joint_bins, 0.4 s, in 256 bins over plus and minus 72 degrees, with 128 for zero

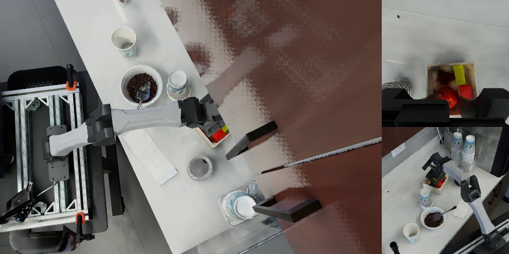R joints 3 142 134 -59 -11 -25, 538 38 63, 38 21 -90, 49 -87 1, 63. Camera 444 -199 1246, 3 19 -98, 99 -12 1

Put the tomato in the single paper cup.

128 128 127 129 128 129 221
